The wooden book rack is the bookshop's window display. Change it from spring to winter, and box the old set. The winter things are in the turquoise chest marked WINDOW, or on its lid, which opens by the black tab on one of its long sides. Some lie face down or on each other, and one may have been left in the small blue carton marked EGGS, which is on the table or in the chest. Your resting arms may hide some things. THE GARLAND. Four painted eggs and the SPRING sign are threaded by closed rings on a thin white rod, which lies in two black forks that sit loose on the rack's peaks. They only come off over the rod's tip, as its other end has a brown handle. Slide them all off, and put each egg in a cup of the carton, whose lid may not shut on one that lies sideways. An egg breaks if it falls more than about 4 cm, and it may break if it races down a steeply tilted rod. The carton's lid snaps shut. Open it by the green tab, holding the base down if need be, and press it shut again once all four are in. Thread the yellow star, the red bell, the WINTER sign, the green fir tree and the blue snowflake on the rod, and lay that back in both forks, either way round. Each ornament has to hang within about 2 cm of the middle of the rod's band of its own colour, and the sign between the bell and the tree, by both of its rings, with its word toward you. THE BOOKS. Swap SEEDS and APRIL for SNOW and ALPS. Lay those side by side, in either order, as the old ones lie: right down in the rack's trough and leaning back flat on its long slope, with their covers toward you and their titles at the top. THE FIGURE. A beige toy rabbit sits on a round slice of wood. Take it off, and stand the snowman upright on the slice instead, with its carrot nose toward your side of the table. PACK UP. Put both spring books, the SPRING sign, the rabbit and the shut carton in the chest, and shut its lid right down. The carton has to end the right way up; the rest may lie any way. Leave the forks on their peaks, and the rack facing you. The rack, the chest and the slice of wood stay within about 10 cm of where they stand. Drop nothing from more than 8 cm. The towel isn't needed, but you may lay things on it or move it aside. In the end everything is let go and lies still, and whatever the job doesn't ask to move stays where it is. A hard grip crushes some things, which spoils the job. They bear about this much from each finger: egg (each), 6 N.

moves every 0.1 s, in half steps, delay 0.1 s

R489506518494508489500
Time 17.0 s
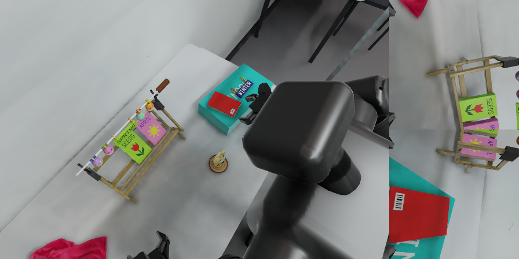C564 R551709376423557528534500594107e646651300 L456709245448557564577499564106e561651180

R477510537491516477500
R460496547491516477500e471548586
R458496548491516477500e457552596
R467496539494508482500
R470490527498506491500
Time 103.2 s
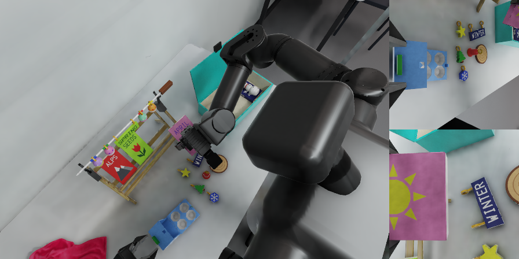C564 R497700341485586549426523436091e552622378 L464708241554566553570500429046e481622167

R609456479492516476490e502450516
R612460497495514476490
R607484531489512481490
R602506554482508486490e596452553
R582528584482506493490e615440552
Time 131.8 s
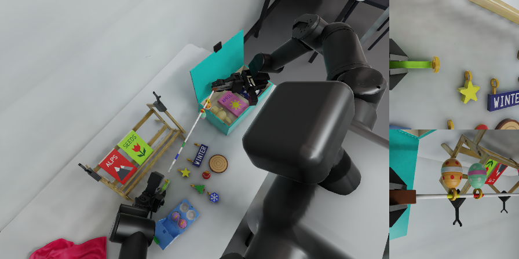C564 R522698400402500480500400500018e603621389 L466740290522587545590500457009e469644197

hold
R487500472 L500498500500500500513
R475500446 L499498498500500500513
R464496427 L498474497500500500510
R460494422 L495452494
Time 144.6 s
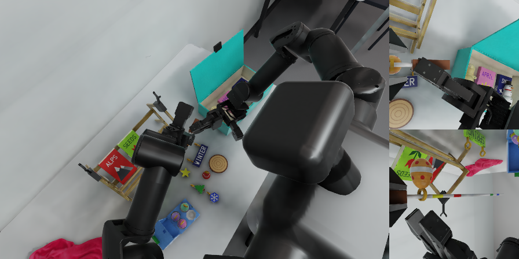C564 R498698345412500452500400500018e592627389 L494691337525582552590500456031e468650234

L498554491
L501544492
L502524496499500498488
L502512499499500498488
L501504502500500500491
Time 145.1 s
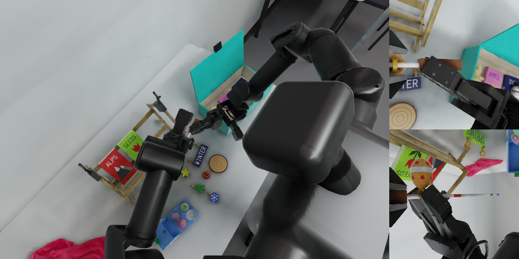C564 R498698345412500452500400500018e592627389 L494700336525582552590500456024e469652231

hold
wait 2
R509500518 L495498486
R517500537 L487494472
R523502555 L473496450
R525502558 L468498437
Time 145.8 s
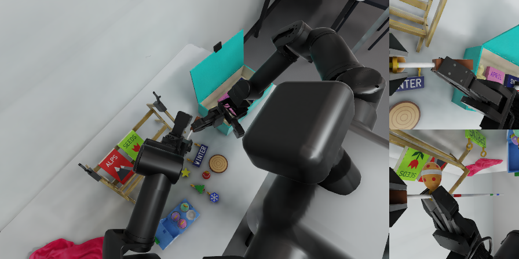C564 R500698349412499452500400501018e593626389 L492699333525582552590500456021e468651227

R524502559 L466502431
R524500559 L466502431
R524500557 L466500431
R525502558 L465500429
R525502558 L466502431
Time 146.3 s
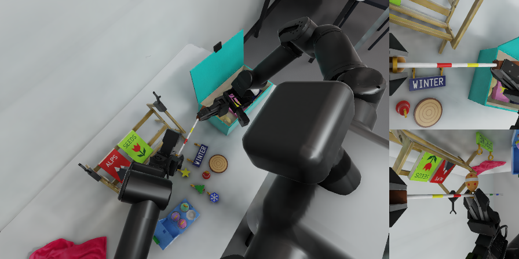C564 R507698362412499452500400501018e596623390 L484699316525582552590500456021e465645209

R525500558 L465502429
R524500557 L467502428
R524502557 L465502429
R524502557 L467502428
R523502555 L467502428
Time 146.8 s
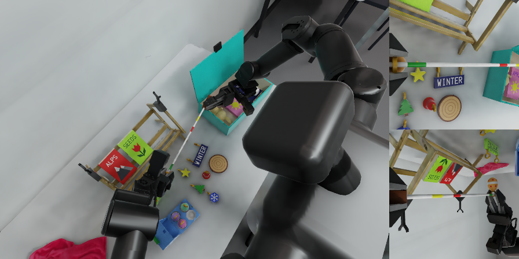C564 R513698375412499452500400501018e596623390 L476699299526581552590500456021e466635191

R516500543 L468502429e519458441
R513502531 L469502431e521458447
R507500517 L475504446
R503502508 L482504459
L489498458499492498500
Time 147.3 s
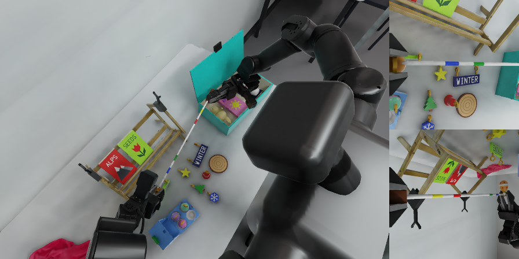C564 R517698383412500452500400500018e595623390 L468699284525582552590500456021e470624178

L491494447499484498500
L527516438498480497500
L564538435496476495500
L600560451495482494500
L613568469496486495500
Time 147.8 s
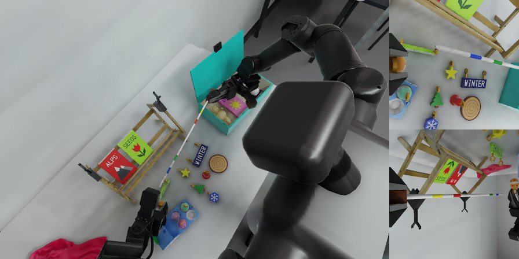C564 R517698383412500452500400500018e595623390 L474704272516581556596500472021e474614170

L617568483498490494500
L614568486498492494500
L580574491498494494500
L552578494500498493500
L522568499
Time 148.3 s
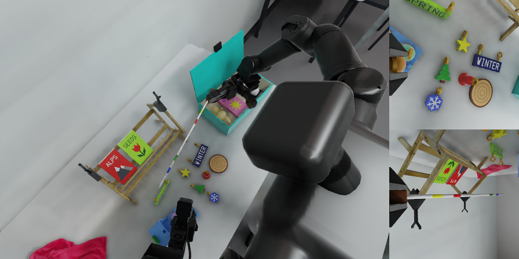C564 R517698383412500452500400500018e595623390 L496722268513582556598498481021e478624170

L512556499e521546505
Re510504497 L506538501e518534501
Re512504499 L507528500
L504514499
L501504502
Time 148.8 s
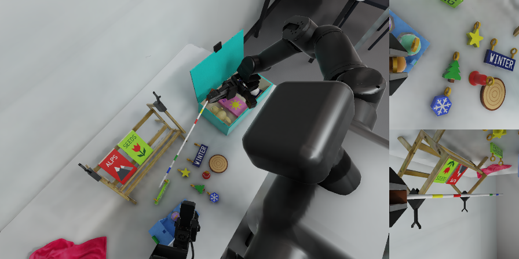C564 R517698383412500452500400500018e596624389 L498733268513582556598497481021e481633171

hold
hold
hold
hold
hold
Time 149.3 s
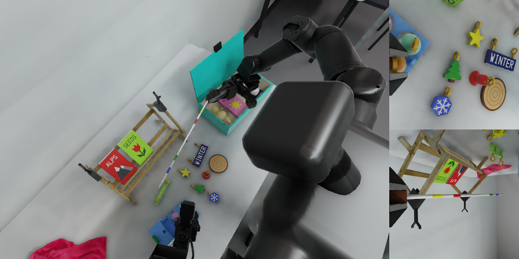C564 R517698383412500452500400500018e596624389 L498733268514582556598496481021e482633171

L500498500500500500510
L500498500500500500510
L499474496500500500507
L498450491
L489420486491496502500
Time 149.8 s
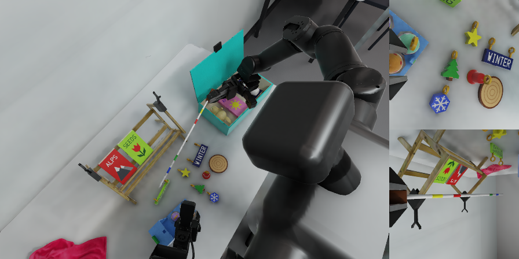C564 R517698383412500452500400500018e596624389 L498730268514581556598496481030e481630171

L484400482485494503500
L464386482485500506500
L450386472485502506500
L416414460495516506493
L395442448505532504493
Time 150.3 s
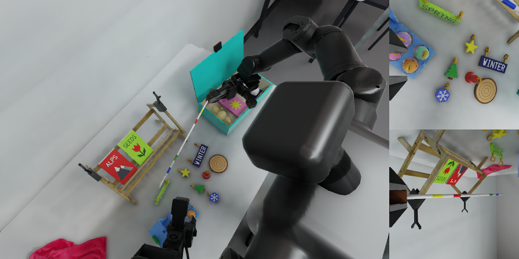C564 R517698383412500452500400500018e596624389 L493705261515587546598493481029e476610168

L381474429507536502495
L381492426510540500500
L387520424508538497488e492508506
L392538428508536497488e486556505
L431578444500524500492
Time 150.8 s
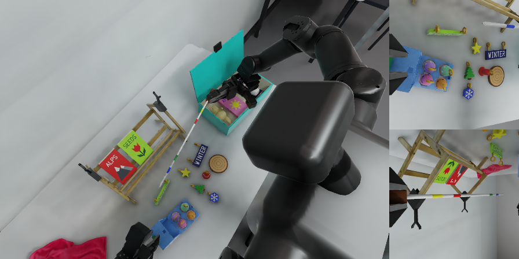C564 R517698383412500452500400500018e596624389 L465701245534583545584495446016e477595167

L460608460492510506500
L499606481489502506500
L511596492488494507500
L528560511492496503500
L539524526496498501500
